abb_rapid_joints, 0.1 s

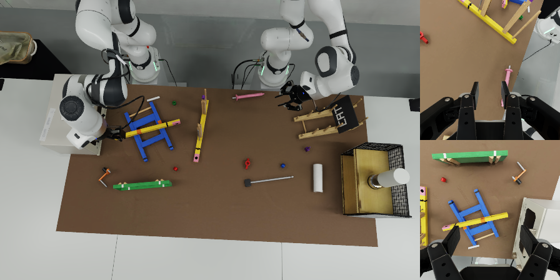R joints -4 7 6 -82 -2 88 -2, 585 -369 367, 1 -1 -100, 8 -100 1, 87. L joints 1 -34 10 -142 -30 97 79, 347 335 266, -3 -63 -78, -86 -38 34, 37. Camera 875 42 1449, -27 -1 -96, -4 100 0
T_ROB_R: MoveAbsJ [-4.4,6.9,6.0,-81.9,-2.5,87.9,-1.6], vmax, fine, tool0;
T_ROB_R: g_MoveTo 87.3;
T_ROB_L: MoveAbsJ [1.1,-33.5,10.5,-142.0,-30.3,96.9,79.4], vmax, fine, tool0;
T_ROB_L: g_MoveTo 36.8;

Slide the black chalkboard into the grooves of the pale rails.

T_ROB_L: MoveAbsJ [3.2,-28.4,13.0,-135.5,-27.7,92.6,75.7], vmax, fine, tool0;
T_ROB_L: g_MoveTo 36.2;
